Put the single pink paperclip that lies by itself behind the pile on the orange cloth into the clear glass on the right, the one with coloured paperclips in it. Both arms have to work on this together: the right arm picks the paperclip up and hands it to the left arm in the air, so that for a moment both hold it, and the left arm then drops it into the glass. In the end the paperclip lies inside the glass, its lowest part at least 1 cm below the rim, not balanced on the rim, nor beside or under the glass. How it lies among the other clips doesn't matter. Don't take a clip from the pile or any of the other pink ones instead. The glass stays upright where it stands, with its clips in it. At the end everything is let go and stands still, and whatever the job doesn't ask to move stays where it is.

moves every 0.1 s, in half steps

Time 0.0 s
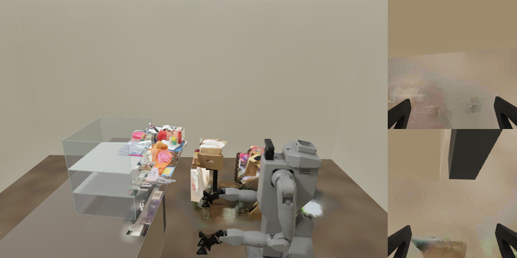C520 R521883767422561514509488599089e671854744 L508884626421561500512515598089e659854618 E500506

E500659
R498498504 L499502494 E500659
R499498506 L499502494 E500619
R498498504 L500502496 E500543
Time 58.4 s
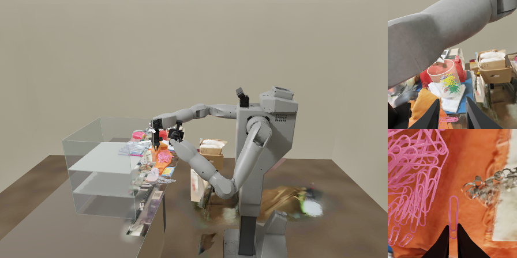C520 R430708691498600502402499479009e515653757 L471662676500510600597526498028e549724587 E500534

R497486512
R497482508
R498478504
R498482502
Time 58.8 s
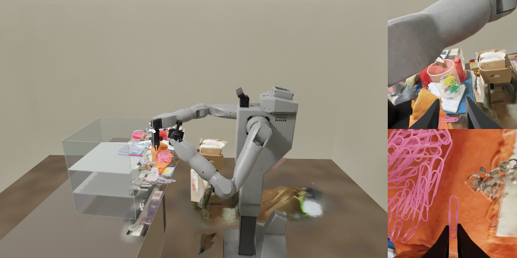C520 R430707692499600502402500479009e515653758 L471662676500510600597526498028e549724587 E500534

R496484500
R498488498
R498488496
R498488498
R500490496
R500490498
R500492498
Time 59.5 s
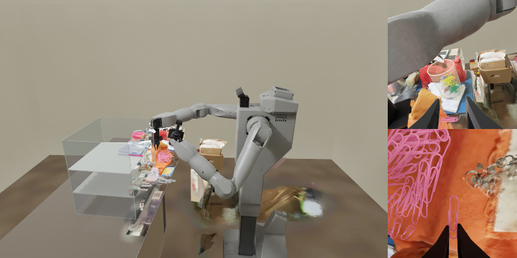C520 R430706692499600502402499479009e515652758 L471662676500510600597526498028e549724587 E500534

R498494500
R500496500
R500496498
R500496498
hold
hold
R500496500
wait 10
R500488500 L494498503
R500478500 L489496505502500498500
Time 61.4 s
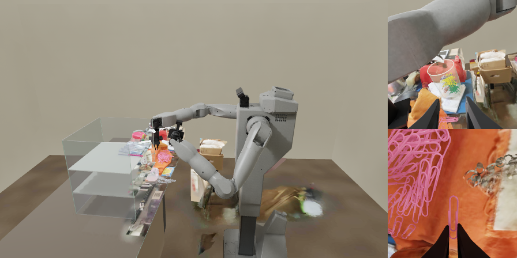C520 R430706693499600503402500479009e515652758 L471662676500510600597526498028e548724588 E500534

R500464500494500501500 L479496508504498498500
R498454498490500501500 L473496511504498496500
R498450502484502502500 L471498515504498496500
R499452506482502502500 L471496513504498498500
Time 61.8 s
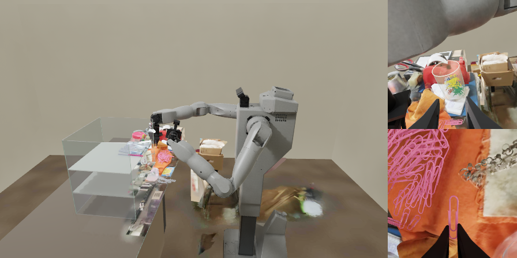C520 R430697691499600495402498479009e516649760 L466662678499507600597524499028e546724591 E500534

R499456508480504500500 L471494513506498497500
R499458510482504502500 L471496513506498497500
R503458508482504502500 L471496513506500495500
R505460508482504500500e510480537 L471496513
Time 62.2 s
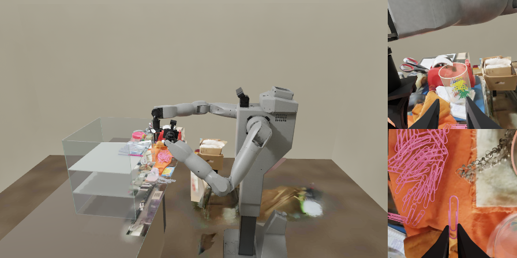C520 R431689691498598481402494482009e517648767 L461662681498504600598521501028e543724594 E500534

R505460511480504500500e511478541 L471494513504498498500
R506456517482504502500 L473492513506498497500
R508454519482504502500 L473496513
R510458519480504502500 L471498513504498496500
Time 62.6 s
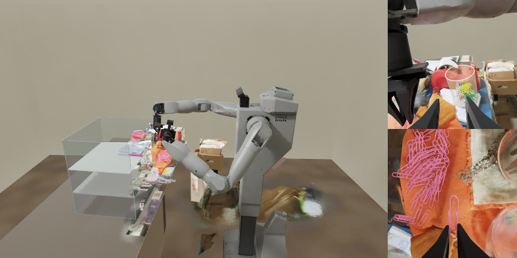C520 R432680693497595468402491484009e520647774 L456662683497502600598519502028e541723598 E500534

R514466521480504500500 L471494513504498496500
R518470522480504500500 L471494513506498497500
R517476526482504500500e522500552 L473496515
R521478526482504500500e522500552 L474496517504498498500
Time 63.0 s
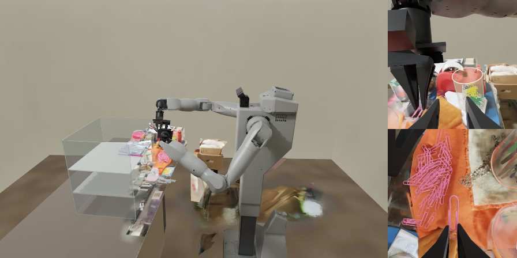C520 R436674696496589455401489487009e523648783 L451662685496499600598517504028e538722602 E500534

R521474530482504500500 L474496519504498496500
R519474528484504500500 L478494517506500495500
R512484521488502499500 L485496514
R510496517492502499500 L487496511
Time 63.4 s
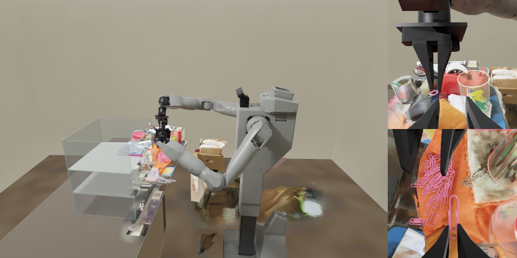C520 R439668701494585447401487490009e527649791 L447662688496497600599515505028e536722605 E500534

R511498513492502499500 L489494511502498500500
R513494509492502499500 L491494511
R511492511492502501500 L493496511
R505494513494502501500 L493498509502500498500
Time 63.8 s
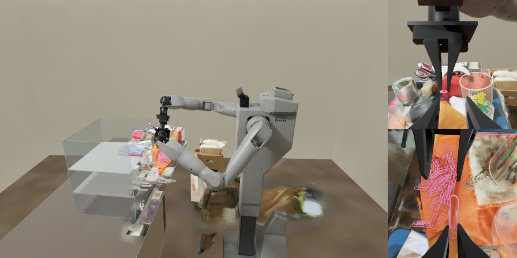C520 R442667702494582443401486491009e529651795 L445661689495496600599515505028e535722607 E500534

R507496511494502499500 L493496509
R509496509494502499500 L495496511
R509496507494502501500 L497496510
R503498508 L497496506
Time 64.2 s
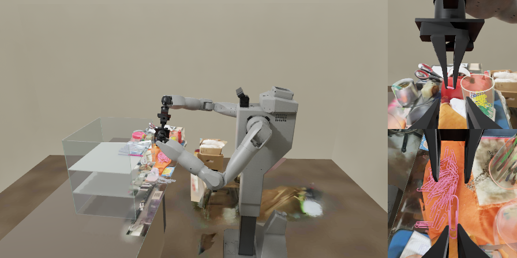C520 R443666703493580440401486492009e530652797 L445661691495495600599514505028e535721608 E500534

R500502504 L498496502
L498498502
hold
hold
hold
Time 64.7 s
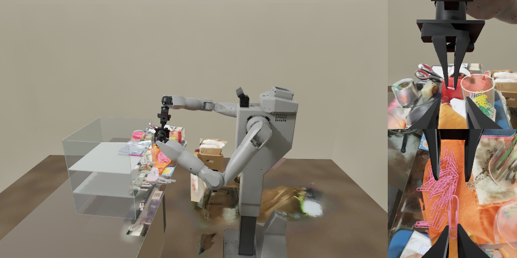C520 R443666703493579440401486492009e530653798 L445661691495495600599514506028e535721609 E500534

hold
hold
hold
hold
hold
L500496500
L500496500
L500496500
L500496500
L500496500
L500496500
L500496500
R500496500 L500496500
R500496500
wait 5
L499496508
L498498514
L496498521
L498496520
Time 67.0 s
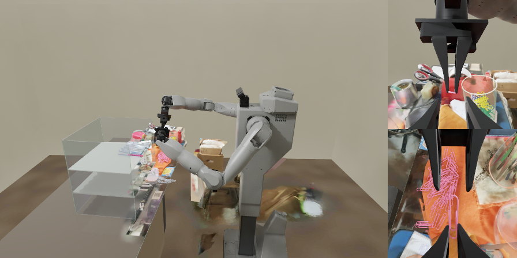C520 R443666703493579440401486493009e531653798 L444661694495495600599514506028e534721610 E500534

L498496516502500500500
L498496516
L499498510
L499498510
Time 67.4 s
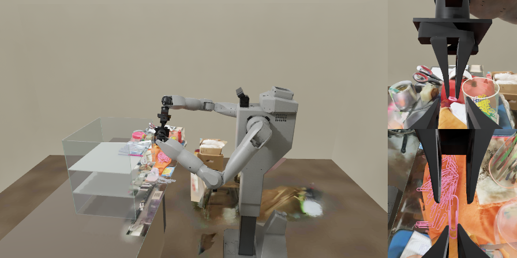C520 R443666703493579440401486493009e531653798 L444662696495495600599513506028e534721612 E500534

L499496512
L499496510
L501496506502500500495
L498496500500498500495
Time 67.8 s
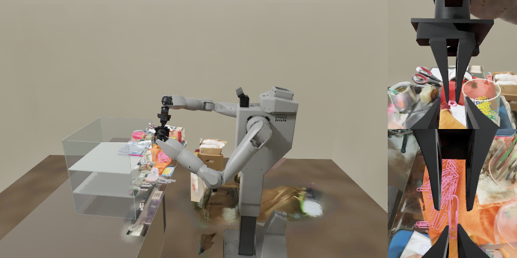C520 R443666703493579440401486493009e531653798 L444661698495494600599514506025e533722613 E500534

L500496500500498500495
L500496498500500500495
L500498498500500500495
L500496498500500500495
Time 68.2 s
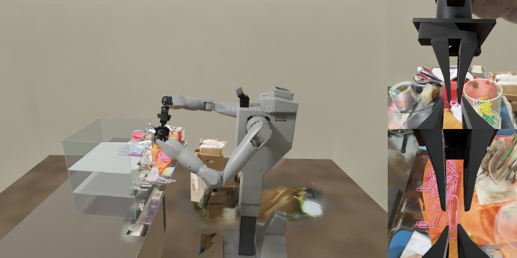C520 R443666703493579440401486493009e531653798 L443661698494494600599514507018e533722613 E500534

L502496498500500500495
L500498500500500500495
L500498500500500500495
L500498500500500500495
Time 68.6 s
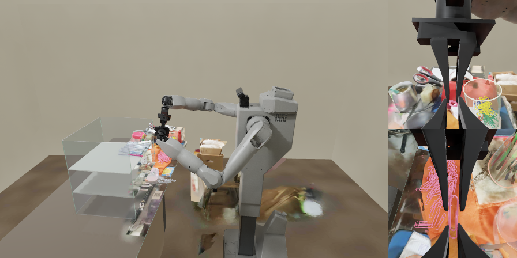C520 R443666703493579439401485493009e531653798 L444661698495494600599514506010e533722613 E500534

L500496500500500500495
L500496500500500500495
L500496500500500500495
L500496500500500500495
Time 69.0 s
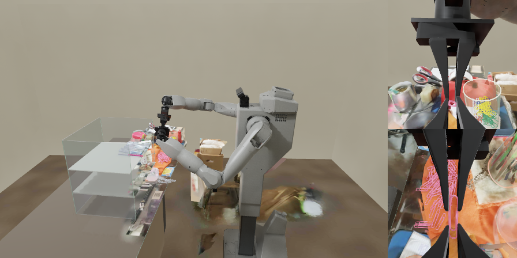C520 R443666703493579439401485493009e531653798 L444661698495494600599514506009e533722613 E500534

L500496500500500500508
hold
hold
hold
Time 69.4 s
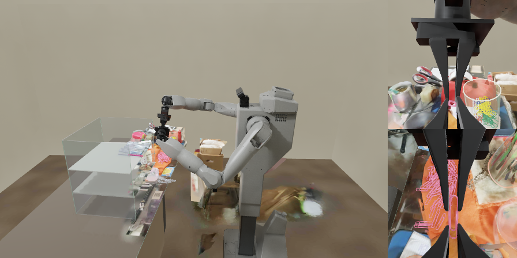C520 R443666703493579440401486493009e531653798 L444661698495494600599514506009e533722613 E500534

hold
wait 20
R500496500500500500524
R500496500500500500524
R496496500500500500515
